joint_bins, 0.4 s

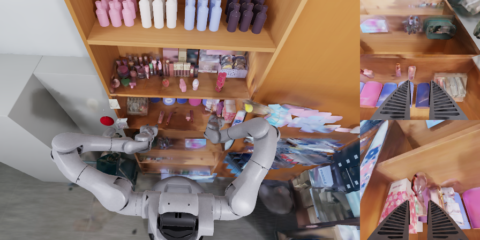R joints 51 -28 -156 -122 -27 -42 50, 643 -260 90, 70 -29 -65, 38 92 0, 40. L joints -58 64 153 -146 61 12 -61, 527 194 123, 71 0 -70, 0 100 0, 44. Camera -119 4 1270, 52 1 -85, 4 -100 2

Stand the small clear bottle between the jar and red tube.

124 124 132 131 122 131 132 74 128 128 128 128 128 128 128 95
